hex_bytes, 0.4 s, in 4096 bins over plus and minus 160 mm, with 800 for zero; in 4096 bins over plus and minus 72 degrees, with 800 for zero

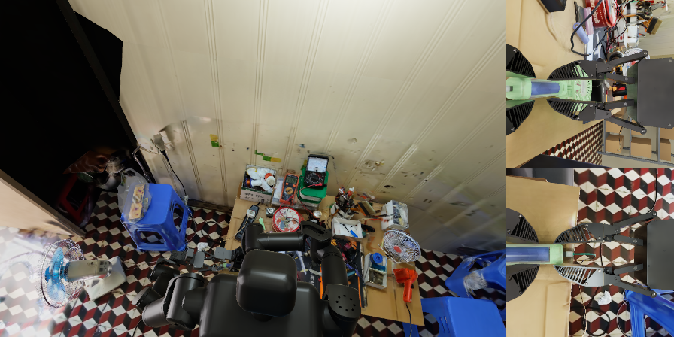R -69 1387 336, -31 95 4, 10 -1 100, 23. L -114 1410 342, 97 21 -10, -10 0 -99, 24. Camera 1435, 2 84 55, 100 -3 0

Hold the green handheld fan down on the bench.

7DC806867800800800C46800800800800800800FFF
